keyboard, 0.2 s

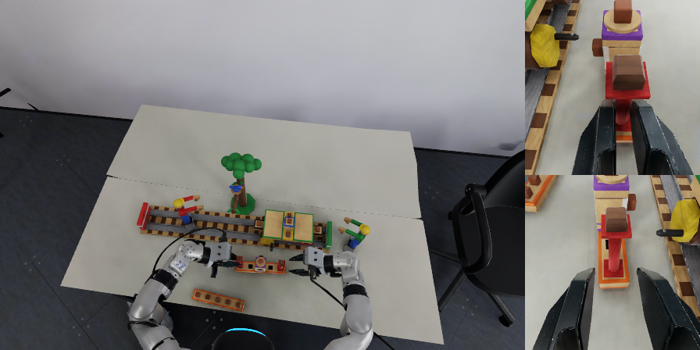R 108 1009 252, -88 47 7, 9 1 100, 30. L -59 1012 263, 86 51 -4, -5 0 -100, 9. Camera 1073, 1 87 49, 100 -1 0

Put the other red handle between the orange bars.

R> x1 L> x9
